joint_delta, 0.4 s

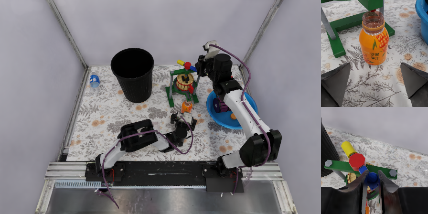R joints 15 82 77 -8 -5 0, 441 -170 338, 91 34 -23, 35 -94 -1, 18. L joints -72 130 60 65 -55 -3, 292 -123 75, 96 -29 -4, -29 -96 -2, 86. Camera -177 8 961, 51 1 -86, 1 -100 -1

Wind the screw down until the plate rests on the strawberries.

R589483482499576519482 L500500500500500500499
